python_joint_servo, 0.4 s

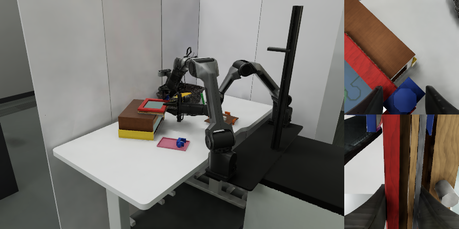R joints 53 137 -75 26 -60 77, 427 107 123, 87 49 0, 0 0 -100, 26. L joints -32 118 -99 15 47 -21, 467 47 155, 51 -15 -85, -28 -96 0, 37. Camera -441 1112 636, 59 -71 -38, -77 -64 1
right.servo_j([0.932, 2.391, -1.307, 0.455, -1.055, 1.338])
right.gripper.move(0.026)
left.servo_j([-0.564, 2.053, -1.732, 0.262, 0.815, -0.358])
left.gripper.move(0.037)

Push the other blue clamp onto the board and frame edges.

right.gripper.move(0.000)
left.servo_j([-0.526, 1.952, -1.713, 0.213, 0.883, -0.279])
left.gripper.move(0.038)
